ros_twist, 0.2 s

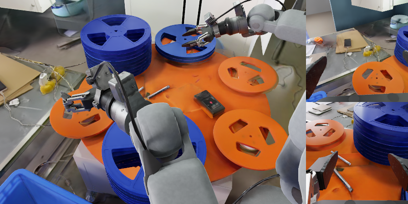R 559 -300 249, 78 49 -39, 54 -84 4, 74. L 547 220 388, 95 -13 -27, -13 -99 1, 100. Camera 102 478 808, 43 -54 -72, -79 -62 -1

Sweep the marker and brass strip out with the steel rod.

right_twist: {linear: {x: 0.022, y: 0.037, z: -0.146}, angular: {x: -0.06, y: 0.14, z: 0.38}}
right_gripper: {position: 0.064}
left_twist: {linear: {x: 0.000, y: 0.000, z: 0.000}, angular: {x: 0.00, y: 0.00, z: 0.00}}
left_gripper: {position: 0.100}
